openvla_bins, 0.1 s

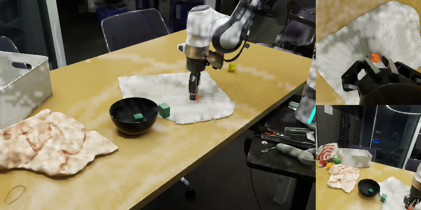R 146 -42 1220, 0 86 51, -25 49 -83, 54. Camera 606, 0 -86 -51

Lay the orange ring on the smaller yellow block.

128 128 128 128 128 128 160
